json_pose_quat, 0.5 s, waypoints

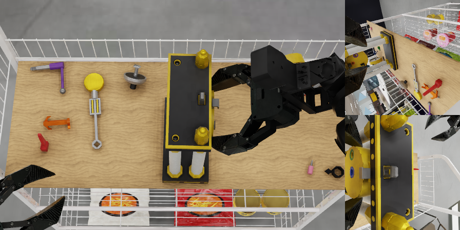R 564 -15 156, 2 78 -63, 100 -3 -1, 82. L 436 220 167, 53 -68 -50, 84 39 36, 36. Camera 238 30 1025, 35 0 -94, 1 -100 0
{"right": {"position": [0.564, -0.015, 0.156], "rotation": [0.303, -0.647, -0.628, -0.308], "gripper": 0.082}, "left": {"position": [0.436, 0.220, 0.167], "rotation": [0.486, 0.538, 0.679, -0.117], "gripper": 0.036}}

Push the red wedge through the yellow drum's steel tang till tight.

{"right": {"gripper": 0.040}, "left": {"position": [0.451, 0.236, 0.140], "rotation": [0.402, 0.731, 0.550, 0.044]}}
